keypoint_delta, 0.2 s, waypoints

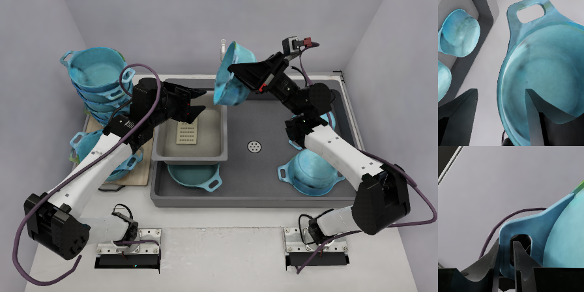R 46 485 490, -79 -48 39, -16 77 62, 12. L -47 640 521, 51 42 75, 9 -90 44, 47. Camera 975, 1 87 50, 100 -2 0

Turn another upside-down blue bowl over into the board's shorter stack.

R501501500496511509500492494 L500502499498506499499497502
